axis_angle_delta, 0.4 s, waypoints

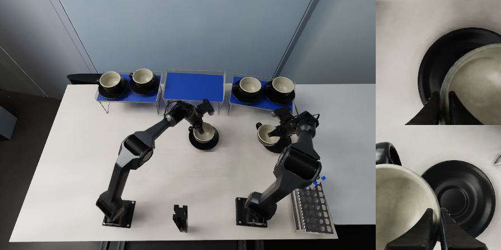R 334 -440 128, 32 8 -94, 31 -95 2, 7. L 398 -73 94, 14 -31 -94, -93 -38 -1, 8. Camera -129 -18 986, 50 0 -86, 0 -100 0

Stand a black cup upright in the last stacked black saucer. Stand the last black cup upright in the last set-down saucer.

right position: 2.1 -5.8 -2.8; rotation: 0.16 0.00 0.99 6.3; gripper: 0.0
left position: 0.7 -1.1 -1.9; rotation: -0.08 0.20 -0.98 4.3; gripper: 0.0
